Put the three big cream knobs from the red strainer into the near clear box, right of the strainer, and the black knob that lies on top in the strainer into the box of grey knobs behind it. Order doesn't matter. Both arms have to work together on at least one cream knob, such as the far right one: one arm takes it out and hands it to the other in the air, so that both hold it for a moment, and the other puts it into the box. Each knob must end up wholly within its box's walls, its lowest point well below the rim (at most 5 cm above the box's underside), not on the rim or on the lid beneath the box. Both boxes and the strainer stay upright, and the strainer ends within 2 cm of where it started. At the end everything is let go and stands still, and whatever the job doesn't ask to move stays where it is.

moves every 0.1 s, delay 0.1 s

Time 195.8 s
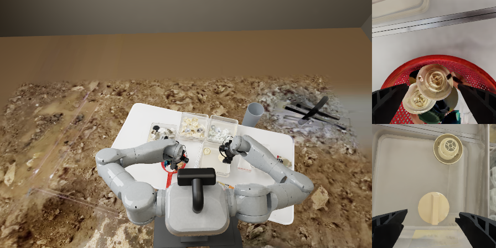C560 R555806369475596514518490598068e616725298 L482808358510599506459510409067e406718327

R506468500500505507500 L501508500
R512463502501506507500 L501509500
R508477501501503504500 L501506500
R516482502501503504511 L500504500e500506497
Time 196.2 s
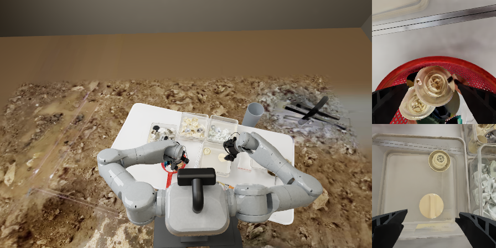C560 R557794369467593516524492597068e620717294 L482811358510599506459510409067e406720327

R522480501500504506511 L500504500e500506497
R533476504500506506506 L501504499
R523486503500504503500 L501502500
R525488503500504503500 L501501501
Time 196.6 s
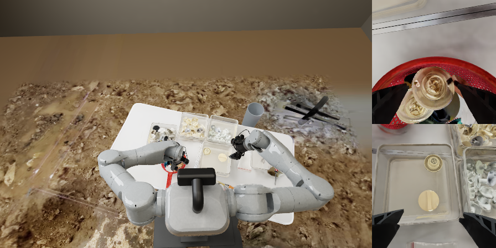C560 R565786370460590519530494595078e623707289 L482812358510599506459509409067e407721326

R526483502500504506500
R538480505500506505500 L500501500
R525488503500504503500
R525488503500504503500 L500501500500501500492
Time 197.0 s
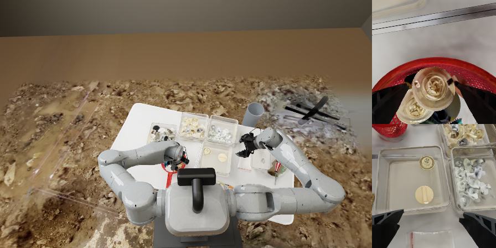C560 R575779370454586521536496593078e625697286 L482813358510599506459510409067e407722327

R526483502500505506500 L500500500500501500492
R537480504500506505500 L500500500500500500484
R526488502499504503500 L500500500500500500484
R513497501 L500500500500500500484
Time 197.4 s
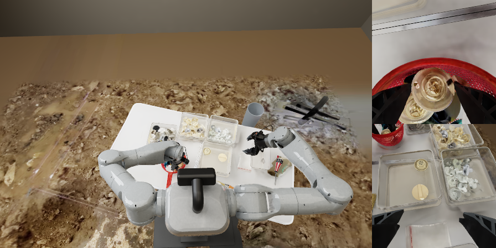C560 R584773371448582524542500591078e625689284 L483813358510599506458510410055e407722326

Re499494502 L500500500500500500492
Re499494502 L500500500500500500492
R502501499 L500500500500500500492
L499493500
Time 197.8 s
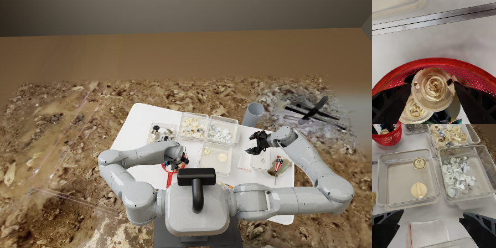C560 R584773371448582524542500591078e625687284 L483813358510599506458510410055e406721327

L498486501
L496477501
L496473502
L497474503
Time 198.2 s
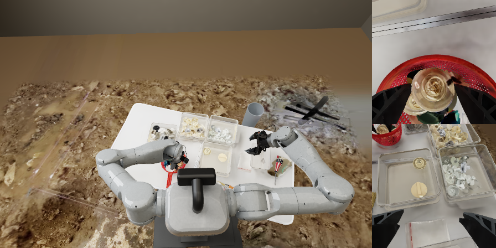C560 R585773371448582524542500591078e625687284 L482805358510599506458509410055e405718326

L498485502
L498488502e496499496
L497488500e496500496
L498488501
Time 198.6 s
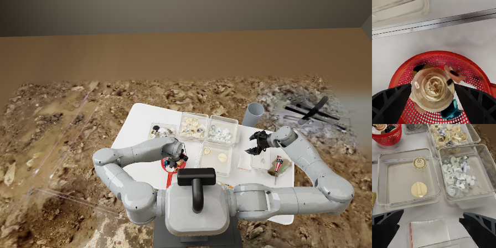C560 R585773371448582524542500591078e625687284 L481799359510599506458510410055e403716326

L498490500
L498491502
L498493501
L498494501
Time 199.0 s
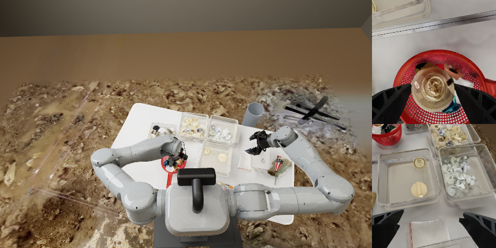C560 R585773371448582524542500591078e625687284 L481796359510599506458510410055e403715326

L499494500
L499493501
L498494501
L498496501
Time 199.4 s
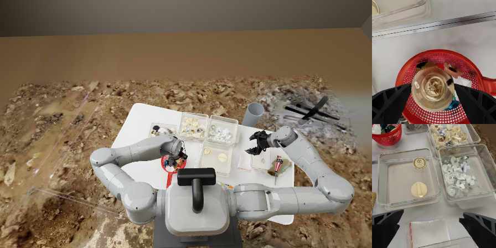C560 R585773371448582524542500591078e625687284 L480794359510599506458510410055e402714326

L499498500
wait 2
L514499499497493498490
L529500498494487496490
L527501498496491496490
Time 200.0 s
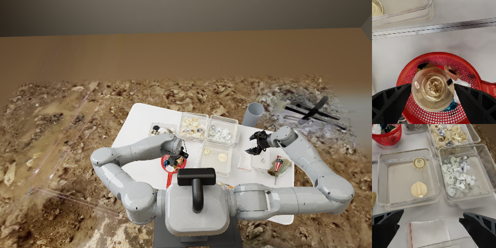C560 R585773371448582524542500591078e625687284 L486793358512599503467507406055e405716327

L527501499496491496490
L533501498494487495490
L528501498496490496490
L526502499494492494490
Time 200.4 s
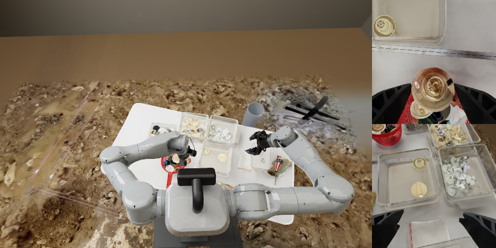C560 R585773371448582524542500591078e625687284 L496794357517598499481502402055e411720331

L517501499496493497490
L522500499497490498490
L518500499498491500490e515442534
L523501502497487501490e524450533
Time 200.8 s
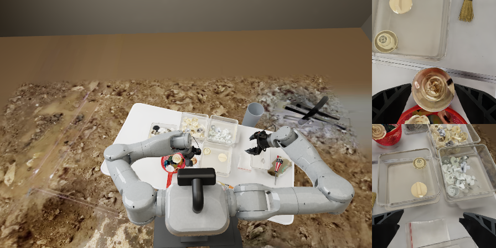C560 R585773371448582524542500591078e625687284 L506793355525597493489496401055e416717336

L528503504495483500490e527468526
L523503503496486499490e522483517
L526502502496487498490
L532501500494487497490
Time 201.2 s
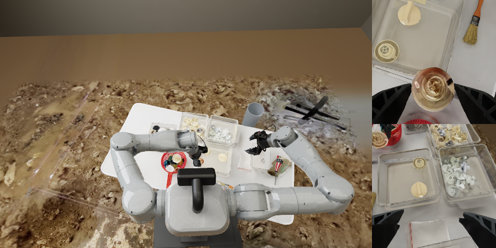C560 R585773371448582524542500591078e625687284 L515794355528596493510490401055e424709343

L527501498495491497490e516505506
L526501499496490496490
L531501500495487496490
L527501497495491496490e515508504
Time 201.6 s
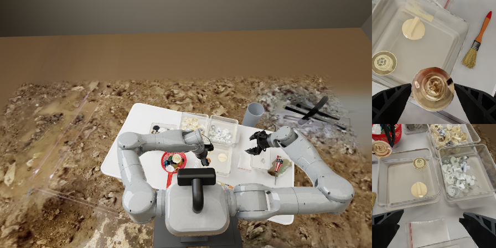C560 R585773371448582524542500591078e625687284 L528794354534593490526481405055e430713345

L528501497495490496490e516502505
L530502500495487496490
L526501498496491497490
L525505498495490496490
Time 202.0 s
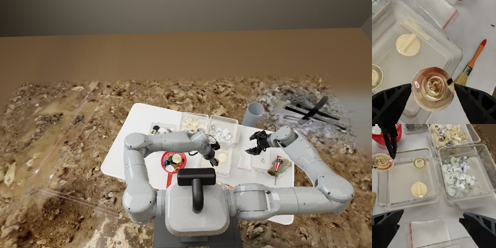C560 R585773371448582524542500591078e625687284 L538794353540591489537473411055e436717345

L530508499494485495490e517504503
L525521497492483494490e514510500
L514531499493485496490
L505525498495491498490
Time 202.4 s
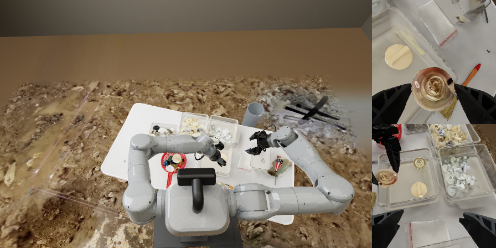C560 R585773371448582524542500591078e625687284 L548800353550586491553461425055e441721345

L505520496497495499490
L506520498498496498490
L504522497498497499490
L503519497499498500490
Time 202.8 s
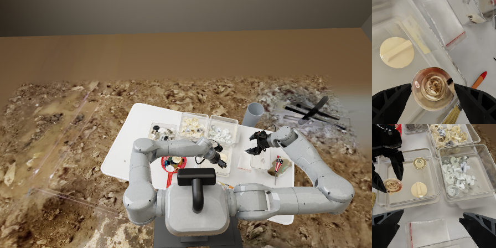C560 R585773371448582524542500591078e625687284 L550808353552585491557458430055e442726343

L503514498499498499490
L503512498
L502510499
L502508498
